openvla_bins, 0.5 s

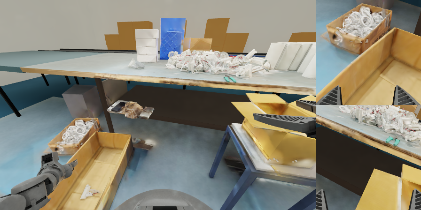R 357 16 343, -1 -15 99, 95 -30 -4, 119. L -495 330 633, -39 22 89, 86 -25 44, 74. Base. Camera 991, 0 -87 -50

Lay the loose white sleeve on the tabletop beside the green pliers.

128 128 128 128 128 128 253 145 102 97 132 133 136 159 128 128 128
